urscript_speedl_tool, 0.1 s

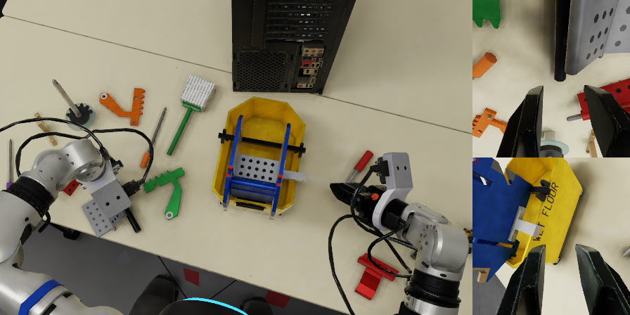R 177 813 225, -60 57 56, 77 61 19, 25. L -248 896 272, -5 99 16, -85 4 -53, 34. Camera 942, 0 95 32, 100 0 0

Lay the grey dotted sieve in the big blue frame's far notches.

speedl(in_tool([0.000, 0.000, 0.000, 0.00, 0.00, 0.00]), a=5) # right
rq_move(176) # right
speedl(in_tool([0.004, 0.000, 0.030, -0.01, -0.03, 0.01]), a=5) # left
rq_move(151) # left
